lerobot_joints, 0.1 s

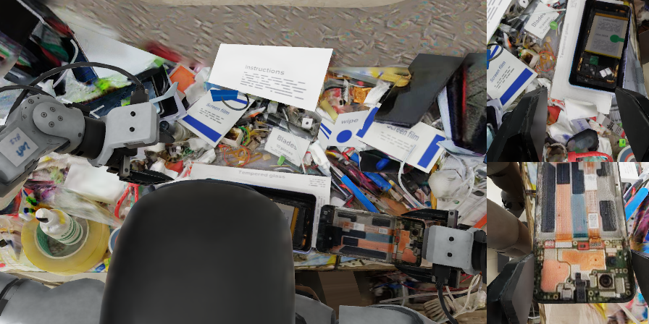R joints 16 -81 21 19 34 -53 51, 149 -254 50, 25 69 -68, 97 -14 22, 71. L joints -69 93 -60 -23 -59 22 -53, 236 98 149, 4 -73 -68, -100 -7 1, 53. Camera 9 -14 758, 35 1 -94, 3 -100 0
{"right_j1.pos": 16.3, "right_j2.pos": -81.1, "right_j3.pos": 20.5, "right_j4.pos": 19.4, "right_j5.pos": 33.7, "right_j6.pos": -52.9, "right_j7.pos": 51.3, "right_grip.pos": 89, "left_j1.pos": -68.7, "left_j2.pos": 92.8, "left_j3.pos": -60.1, "left_j4.pos": -22.5, "left_j5.pos": -58.5, "left_j6.pos": 21.9, "left_j7.pos": -52.6, "left_grip.pos": 66}

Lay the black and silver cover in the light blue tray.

{"right_j1.pos": 12.9, "right_j2.pos": -79.0, "right_j3.pos": 22.6, "right_j4.pos": 26.2, "right_j5.pos": 38.6, "right_j6.pos": -52.2, "right_j7.pos": 60.9, "right_grip.pos": 37, "left_j1.pos": -68.7, "left_j2.pos": 92.8, "left_j3.pos": -60.1, "left_j4.pos": -22.5, "left_j5.pos": -58.5, "left_j6.pos": 21.9, "left_j7.pos": -52.6, "left_grip.pos": 67}
